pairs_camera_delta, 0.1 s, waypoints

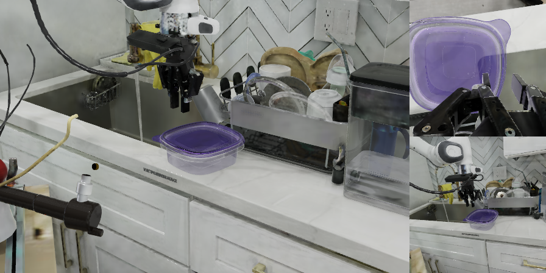R -57 -72 1303, -1 93 37, -68 -28 68, 34. Camera 557, 0 -92 -39

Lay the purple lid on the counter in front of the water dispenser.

position x=+1 y=+48 z=+37 rotation rx=+0.8 ry=+2.9 rz=+0.5 grip=+1
